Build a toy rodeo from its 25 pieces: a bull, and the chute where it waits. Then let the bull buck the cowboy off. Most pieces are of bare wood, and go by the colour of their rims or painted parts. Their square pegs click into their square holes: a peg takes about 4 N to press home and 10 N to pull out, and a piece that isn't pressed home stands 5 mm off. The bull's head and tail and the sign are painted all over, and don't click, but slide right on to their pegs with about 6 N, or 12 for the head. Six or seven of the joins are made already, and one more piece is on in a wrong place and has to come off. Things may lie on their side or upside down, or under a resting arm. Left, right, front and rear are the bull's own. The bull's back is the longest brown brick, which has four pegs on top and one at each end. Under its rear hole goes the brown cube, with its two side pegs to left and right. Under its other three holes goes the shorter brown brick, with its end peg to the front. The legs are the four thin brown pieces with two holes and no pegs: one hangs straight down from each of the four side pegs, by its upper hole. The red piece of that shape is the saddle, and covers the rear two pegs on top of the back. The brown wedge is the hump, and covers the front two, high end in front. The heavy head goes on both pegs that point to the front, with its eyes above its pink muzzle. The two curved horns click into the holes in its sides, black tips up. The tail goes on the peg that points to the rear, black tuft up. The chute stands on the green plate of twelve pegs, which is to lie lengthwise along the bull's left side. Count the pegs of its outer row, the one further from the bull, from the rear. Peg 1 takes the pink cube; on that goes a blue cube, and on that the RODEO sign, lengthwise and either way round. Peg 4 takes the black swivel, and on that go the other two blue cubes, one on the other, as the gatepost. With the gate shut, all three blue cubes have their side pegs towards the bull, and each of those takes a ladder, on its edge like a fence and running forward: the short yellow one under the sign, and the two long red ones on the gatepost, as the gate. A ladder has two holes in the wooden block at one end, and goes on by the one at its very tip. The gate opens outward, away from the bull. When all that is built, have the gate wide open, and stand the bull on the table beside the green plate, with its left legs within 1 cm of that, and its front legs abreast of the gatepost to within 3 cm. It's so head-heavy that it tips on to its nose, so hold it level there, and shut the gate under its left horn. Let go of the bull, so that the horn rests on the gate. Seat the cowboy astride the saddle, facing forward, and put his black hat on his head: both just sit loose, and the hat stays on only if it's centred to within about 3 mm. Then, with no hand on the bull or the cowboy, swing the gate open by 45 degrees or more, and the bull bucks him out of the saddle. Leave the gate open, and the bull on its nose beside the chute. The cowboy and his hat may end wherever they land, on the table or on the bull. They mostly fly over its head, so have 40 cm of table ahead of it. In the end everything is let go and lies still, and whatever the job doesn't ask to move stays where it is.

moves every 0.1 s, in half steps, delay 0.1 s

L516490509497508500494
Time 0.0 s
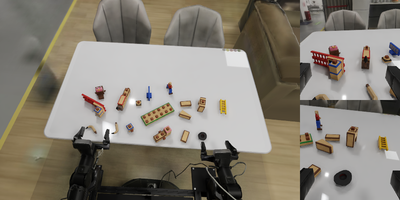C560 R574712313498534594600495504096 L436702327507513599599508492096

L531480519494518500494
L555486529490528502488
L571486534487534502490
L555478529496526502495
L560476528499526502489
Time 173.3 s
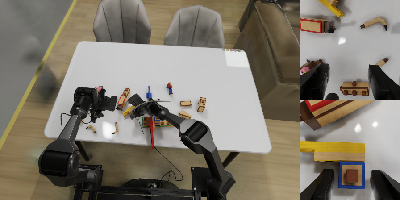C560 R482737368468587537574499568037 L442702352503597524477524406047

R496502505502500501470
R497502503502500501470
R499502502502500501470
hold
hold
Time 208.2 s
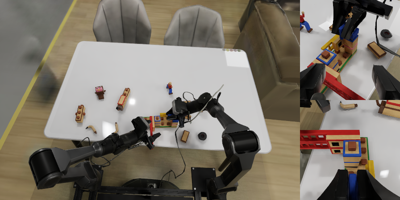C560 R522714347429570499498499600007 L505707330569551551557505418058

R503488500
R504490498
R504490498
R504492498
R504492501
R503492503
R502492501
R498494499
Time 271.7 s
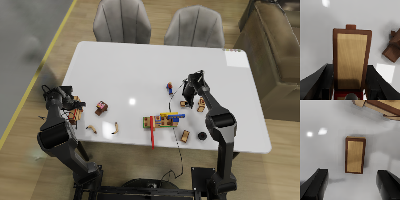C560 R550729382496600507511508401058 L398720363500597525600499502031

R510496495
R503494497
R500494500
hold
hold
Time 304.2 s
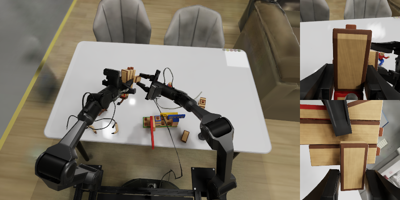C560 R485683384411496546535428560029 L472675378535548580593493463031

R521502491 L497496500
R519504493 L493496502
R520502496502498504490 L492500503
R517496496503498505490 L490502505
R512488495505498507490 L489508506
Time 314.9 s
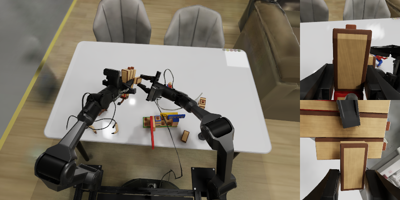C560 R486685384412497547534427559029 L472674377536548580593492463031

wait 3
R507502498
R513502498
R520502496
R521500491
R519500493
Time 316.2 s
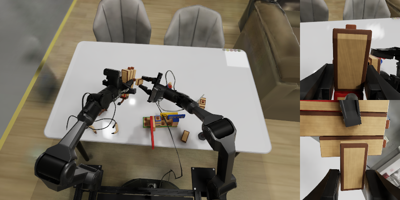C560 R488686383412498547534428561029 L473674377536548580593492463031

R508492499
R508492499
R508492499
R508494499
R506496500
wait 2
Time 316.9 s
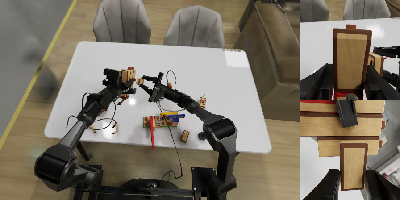C560 R489685383412498548535428560029 L473674377536548580593492463031

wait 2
R490502502
R480504504500498500490
R478502505
R480506504
R485510503
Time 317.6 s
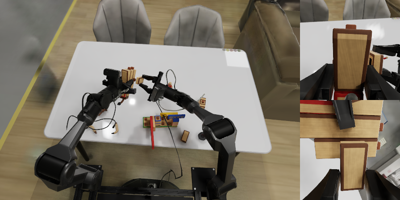C560 R488684383412496547535427559029 L473674377536548580593492463031

R489512504
R492512506
R492510506
R492506506
R492504506
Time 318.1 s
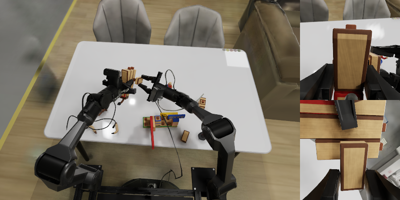C560 R487684383412496547535427559029 L473674377536548580593492463031

R492504503
R490506502
R490508502
R490510499
R490510502
R492512503
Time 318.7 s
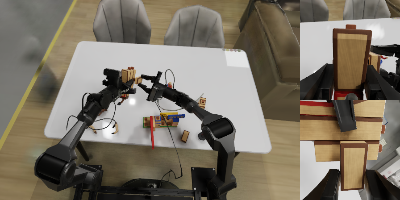C560 R487684383412496547535427559029 L473674377536548580593492463031

R493512505
R493512508
R493512508
R493510508
R490508505
R490506505
R492508503
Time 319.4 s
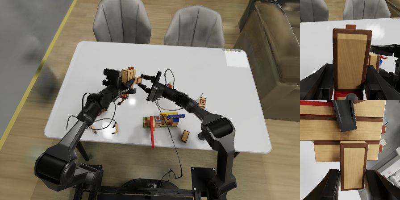C560 R486683383412495547535427559029 L473674377536548580593492463031

R490510502
R490512502
R490512502
R490512505
R491512508
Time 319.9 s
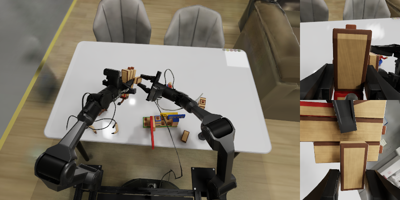C560 R486683383412495547535427559029 L473674377536548580593492463031

R491510508
R493508505
R495508503
R493508502
R493508502
R494508500
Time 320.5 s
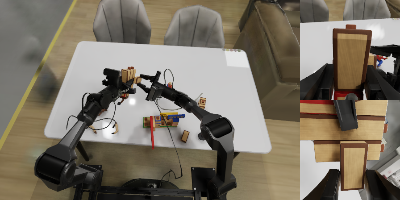C560 R485684384412496547535427559029 L472674377536548580593492463031

R496506502
R497506500
R497504500
R498502499
hold
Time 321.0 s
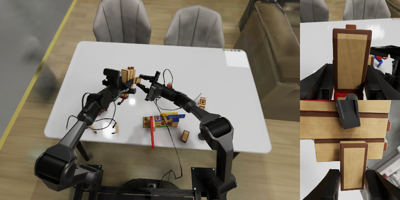C560 R485685384412497547535428560029 L473674377536548580593492463031

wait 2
R498502499 L500500500
R493504499501502498490 L501502498
R487506497 L511504494497504497490
R478506495501500498490 L522506487495506496490
R474512488495498496490 L534508479493510496490
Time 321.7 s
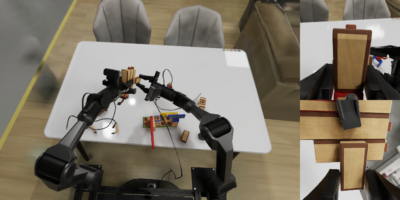C560 R484685384412497548535428559029 L473674377536548580593492463031

R469516481492496493490 L546512471490512494490
R470516482495492493490 L542512473490510494490
R472514484497488495490 L541510474490510494490
R472512484501488498490 L541510474490510494490
R472512484505490504490 L541510474491512495490
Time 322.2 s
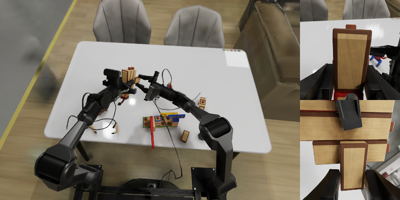C560 R483685385412499548534428561028 L473675377536548580593491464031

R475512483506494505490 L541510474493512496490
R476510482507500504490 L542510473493512496490
R477510480504502498490 L542510473491512495490
R477510480501502493490 L542510473490510494490
R477510480498498490490 L543508474489510491490
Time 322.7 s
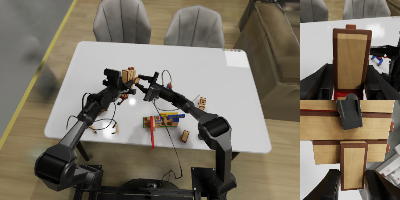C560 R483686385413495549537428558028 L473675377536548580592494462031

R477510480495492488490 L543508474488508490490
R485506487497494492490 L528504482492506493490
R491502492500494497490 L518502489495504496490
R495498496503496500490 L510500495498504499490
R498496499504498501490 L504498498500502500490
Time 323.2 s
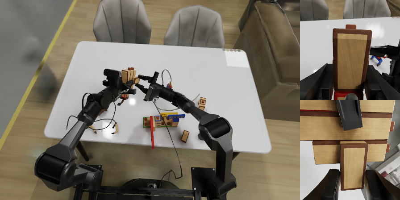C560 R483686385413499549535428560028 L472675377536549580593492463031

R500496500 L503498500
R503496500 L499498502502500501490
R504494501 L495496503
R506496500503500505490 L493496505503498500490
R504494498503502508490 L489496506
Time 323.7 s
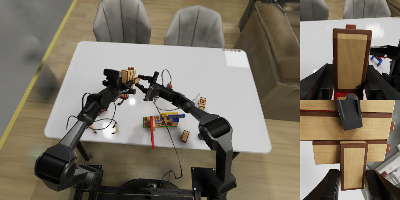C560 R483686385413499549535428560028 L472675377536548580593492463031

R504494498505504504490 L490496505
R507494498504504498490 L493496505
R503496497503498497490 L497498503
R500498497501494498490 L502498501
R501498498
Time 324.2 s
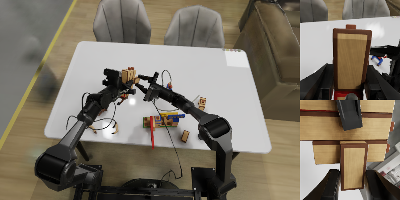C560 R483686385413497550536428559028 L472675377536548580592493462031

R503496497
R503496497
R503496497 L499496502
R503494497 L499496502
R501496498
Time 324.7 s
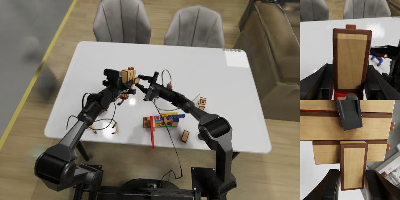C560 R483686385413498549535428560028 L473675377536548580593492463031

R500496497
R500498497 L496498502
L496500502
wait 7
R498498499500500500514
R498498499500500500514
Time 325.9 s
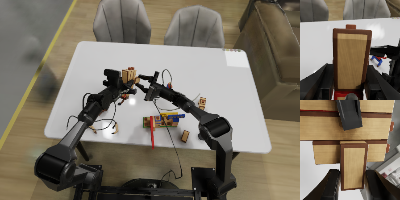C560 R484685385413497548535428559029 L473675377536548580593492463031

R498498499500500500512
L503504497
R502502504 L504504495
R502502504 L504504495
R502502504 L504504495
R520504496 L504504495
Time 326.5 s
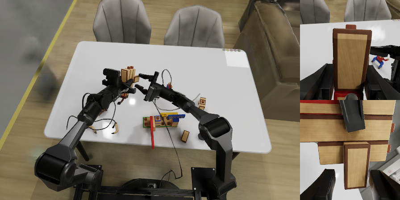C560 R483685384412497547535427559041 L472674378535546581593493464031

R539506486 L503504497
R555504497500508497500
R566496515503516497500
R571494537505524494506
R573496553505530491506
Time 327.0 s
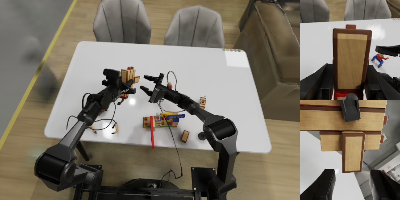C560 R491686383414499551535426558042 L472675377535547581593493464031

R562502553502528491500
R567506557501530490507
R571508558499532489506
R572506557499534489500
R578504557499534489506
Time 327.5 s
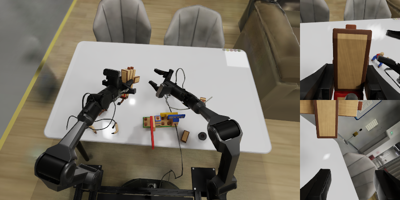C560 R504687393426504567540422549052 L472675377535547581593493464031

R581504553499534489507
R579504552498532487500
R582504549496532486507
R584504546496530486506
R583500542497530485500
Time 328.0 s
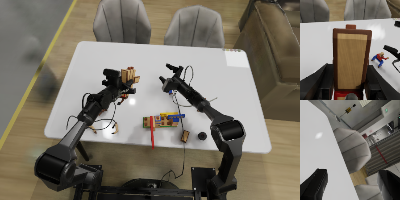C560 R519690403443513581542420542062 L472675377535547581593493464031

R585500539496530486506
R588502536495530485506
R585502533495528485500
R589504529492526485507
R590504524490526484507
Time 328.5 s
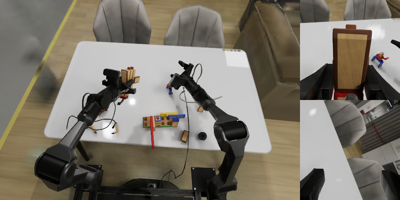C560 R536693409463523590542418539070 L472675377535547581593493464031

R588504520489526485500
R589506516487524484506
R590510512486524485506
R587510509486522485500
R587512503482522487506
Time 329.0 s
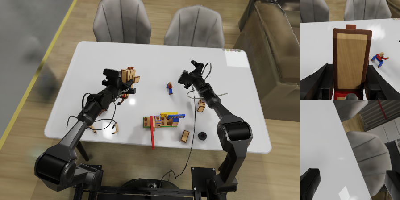C560 R555697412484538591542419541080 L472675377535547581593493464031

R588514496479520487506
R582512494479518487500
R581516485476516488500
R582518481472516487500
R572516480475512489500
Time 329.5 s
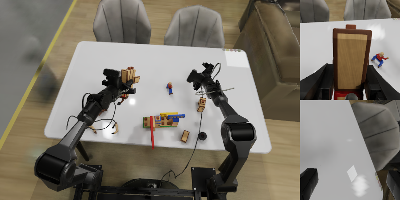C560 R571702409498554584544425550085 L472675377535547581593493464031

R570520471470510492500
R569524459464506496500
R556520466470504495500
R548522457466500500500
R544526446462496501500
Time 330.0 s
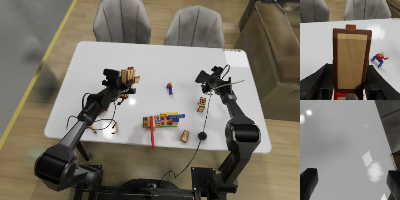C560 R581706402502569572547436561085 L472675377535547581593493464031

R537526432457490508500
R530524425456484512500
R513516424457478519500
R500512423460472521500
R487506423465466525500
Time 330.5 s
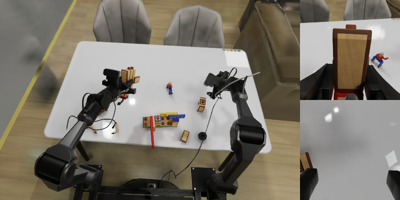C560 R586708390489584553547458578085 L472675377535547581593493464031

R479504424468464528500
R478504434474462530500
R477506441478460531500
R482538456478466526500
R485568469476474519500
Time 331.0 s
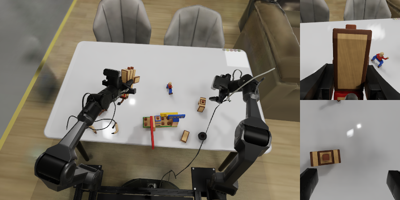C560 R584705381465585539535473590085 L472675377535547581593493464031

R487578475475482513500
R484572470473484513500
R480562465474486515500
R479554463475486513500
R477548459475486513500
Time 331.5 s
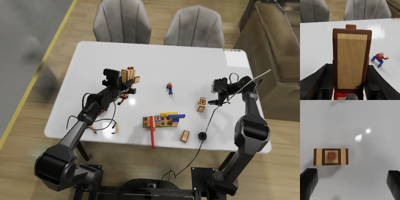C560 R584714381459586531528480594085 L472675377535547581593493464031

R479538460477488512500
R476536461478490513500
R474536462478490513500
R472538462478490513500
R470538464480490511500
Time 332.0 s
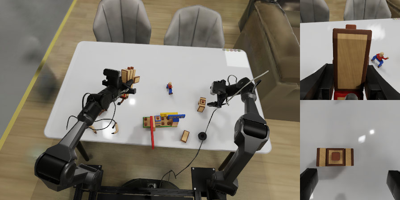C560 R583717379457586527527483595085 L472675377535547581593493464031

R469538465480490511500
R474532469482490511500
R478528470482490511500
R479524469484492510500
R481522470484492510500
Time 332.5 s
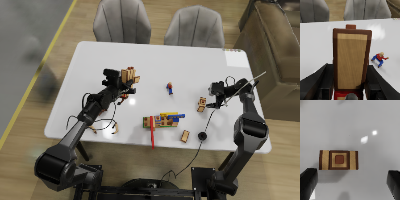C560 R581719379456586525526485595085 L472675377535547581593493464031

R481522470484492510500
R481520470484492510500
R482518472485492508500
R484512476486492507500
R490506484492496503500
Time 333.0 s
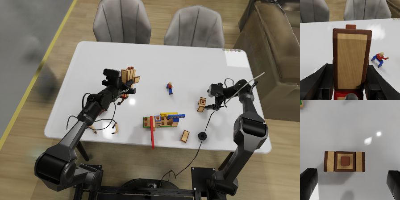C560 R580722376453586520524491597085 L472675377535547581593493464031

R495502490
R498500496
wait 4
R492516503497500500500
R482532506494500500500
R475546508492500501500
R477552509489500501500
